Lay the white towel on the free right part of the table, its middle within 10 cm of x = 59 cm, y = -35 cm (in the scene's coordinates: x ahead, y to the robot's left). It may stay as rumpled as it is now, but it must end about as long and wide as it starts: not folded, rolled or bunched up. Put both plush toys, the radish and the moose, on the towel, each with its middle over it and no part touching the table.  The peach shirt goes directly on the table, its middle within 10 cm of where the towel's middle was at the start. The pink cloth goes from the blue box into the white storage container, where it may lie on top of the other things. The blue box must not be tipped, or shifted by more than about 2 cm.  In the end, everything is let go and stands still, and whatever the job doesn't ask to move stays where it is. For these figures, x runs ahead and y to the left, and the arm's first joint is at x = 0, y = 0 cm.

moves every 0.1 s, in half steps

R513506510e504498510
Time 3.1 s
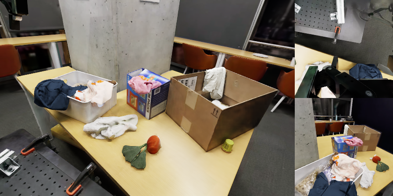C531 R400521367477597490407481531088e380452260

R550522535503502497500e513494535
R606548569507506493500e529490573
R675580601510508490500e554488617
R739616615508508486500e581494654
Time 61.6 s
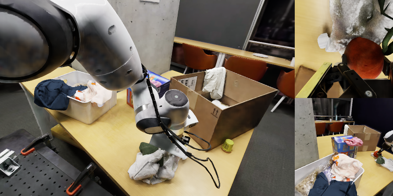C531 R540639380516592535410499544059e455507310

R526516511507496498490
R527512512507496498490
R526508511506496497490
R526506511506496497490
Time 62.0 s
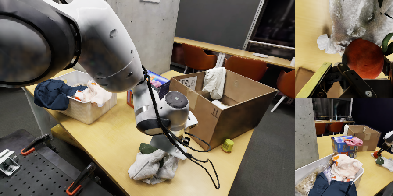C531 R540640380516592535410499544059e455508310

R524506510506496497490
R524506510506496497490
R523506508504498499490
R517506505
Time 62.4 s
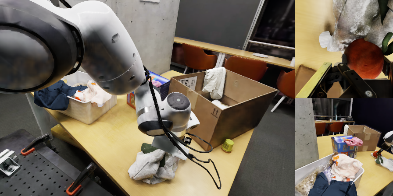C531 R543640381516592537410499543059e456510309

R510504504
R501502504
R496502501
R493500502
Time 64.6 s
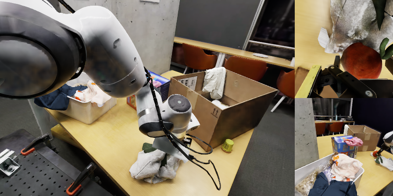C531 R542641381515592537410498543083e457511309

R501446482
R492408465
R485378449
R468358441494502503500
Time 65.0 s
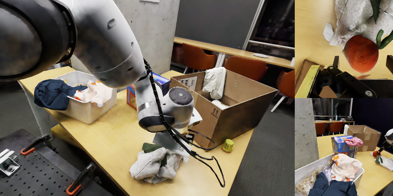C531 R542631378516592537410499543085e454502307

R451350438486504509500
R433352440473510516500
R423358442462516519500
R419366449454518519500
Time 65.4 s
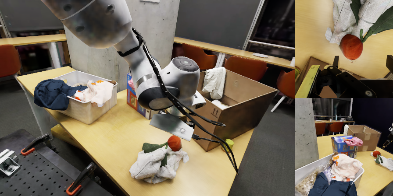C531 R534611371509596526411496545085e444485306

R417372453451520519500
R433392457456518516500
R450410460462516513500
R477446466475512506500
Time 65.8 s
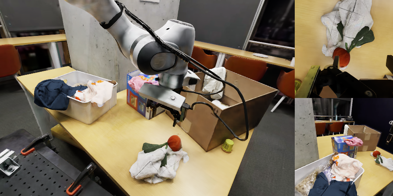C531 R522595367499600506414496552085e432474308

R498472476483508500500
R513490484490506496500
R517498491493504496500
R517498494494504494500
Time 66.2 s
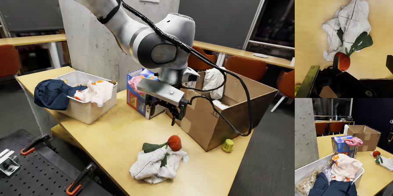C531 R521593364498600502416497554085e431473308

R517498497494502494500
R514498500496502496500
R513498504
R511498505
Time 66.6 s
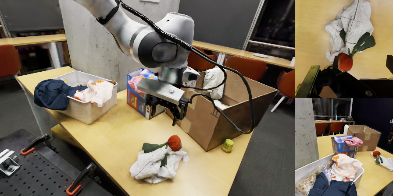C531 R522592364499600500416499554085e431473308

R510500504
R506504503
R504506501
R501506501
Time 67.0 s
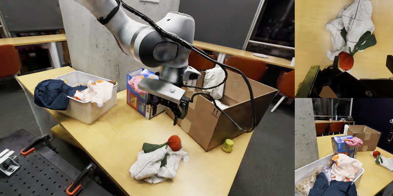C531 R523592364500600500416500555085e431473308

hold
hold
hold
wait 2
R479502516507502510500
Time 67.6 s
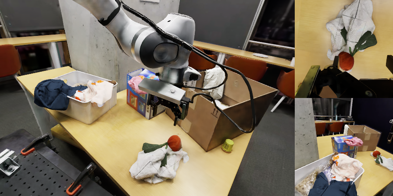C531 R523593364500600500416500555085e431474308

R461506532516502521500
R440508553526504531500
R429510567533504538500
R448508553529502531500
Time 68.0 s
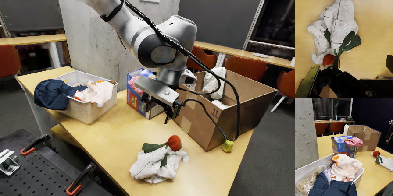C531 R514594370487599508419484557085e432474308

R448510553530502532500
R443510559533502535500
R453508552530502529500
R451508556532502531500
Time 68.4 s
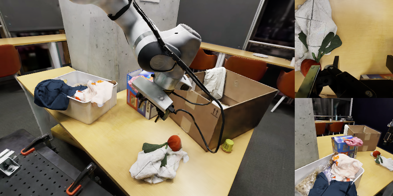C531 R506596377472594520424466556085e435476307

R444506560534504533500
R454502553530502526500
R451504556533504529500
R444504560534504533500
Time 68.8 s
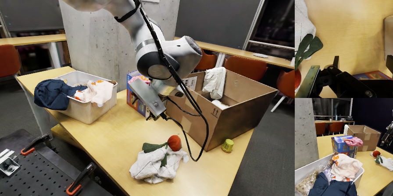C531 R497597384460586531432449553085e438479307

R455502552532504528500
R453504554533504529500
R447502560534506533500
R458498552532504528500
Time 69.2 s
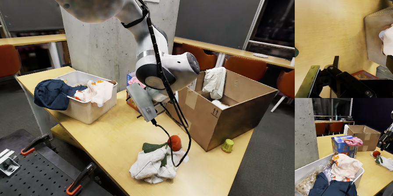C531 R489599391448574542443433547085e442482306

R456500554533506529500
R451500559536506532500
R461498551530506526500
R463500550530506526500
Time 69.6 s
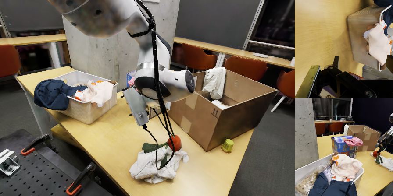C531 R481600398439561550454421540085e446487306

R467498549529508525500
R468494547530508524500
R475494540527508521500
R481492534524506518500
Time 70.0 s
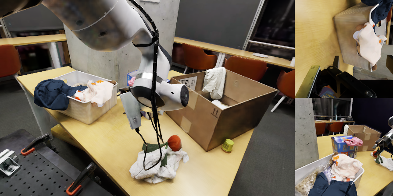C531 R475601404434549556464413534085e449491306

R486490528521506515500
R490490527520506511500
R493488524519506510500
R492488523519506510500
